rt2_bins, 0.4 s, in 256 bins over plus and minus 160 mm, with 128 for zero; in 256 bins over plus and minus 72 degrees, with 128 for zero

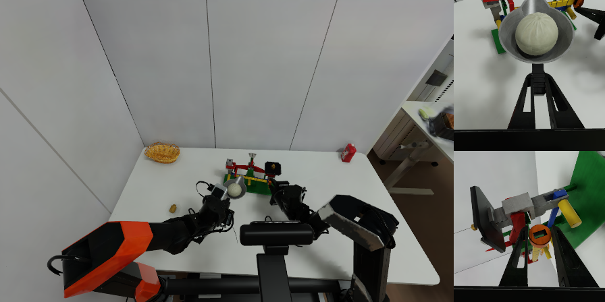R 369 -76 95, 91 31 -26, -32 14 -94, 24. L 239 100 138, 78 -38 -49, -44 -90 0, 13. Camera -125 74 773, 70 4 -71, 5 -100 -1

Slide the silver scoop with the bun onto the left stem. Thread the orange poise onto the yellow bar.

0 129 133 129 128 128 128 255 128 128 128 128 128 128 255
